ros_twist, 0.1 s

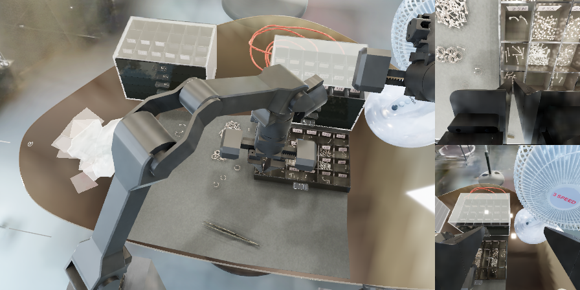R 356 -232 276, 77 -1 -64, -1 -100 0, 85. L 288 -33 28, -3 3 -100, 0 -100 -3, 1. Camera -119 -1 702, 55 9 -83, 16 -99 0

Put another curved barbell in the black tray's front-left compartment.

right_twist: {linear: {x: 0.000, y: 0.000, z: 0.000}, angular: {x: 0.00, y: 0.00, z: 0.00}}
right_gripper: {position: 0.085}
left_twist: {linear: {x: 0.000, y: 0.000, z: 0.000}, angular: {x: 0.00, y: 0.00, z: 0.00}}
left_gripper: {position: 0.000}
